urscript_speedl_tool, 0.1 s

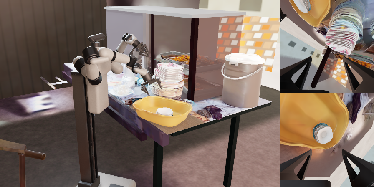R 95 589 1654, 49 87 -5, 86 -49 -10, 89. L 55 425 2014, 74 63 -25, -3 40 92, 89. Camera 799, 0 34 94, 100 0 0

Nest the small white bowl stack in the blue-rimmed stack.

speedl(in_tool([0.000, 0.000, 0.000, 0.00, 0.00, 0.00]), a=5) # right
rq_move(0) # right
speedl(in_tool([0.000, 0.000, 0.000, 0.00, 0.00, 0.00]), a=5) # left
rq_move(2) # left
